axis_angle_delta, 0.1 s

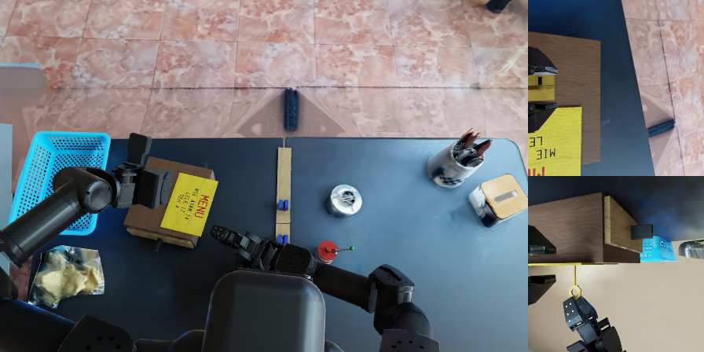R 361 157 88, 38 92 0, 0 0 100, 19. L 484 335 175, 52 -9 -85, -17 -99 0, 27. Camera 40 -1 1257, 40 2 -92, 8 -100 1

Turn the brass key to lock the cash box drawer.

right position: 0.0 0.0 0.0; rotation: -0.37 -0.62 -0.69 0.1; gripper: 1.8
left position: 0.0 0.0 -0.8; rotation: 0.59 0.76 -0.27 0.3; gripper: 2.8
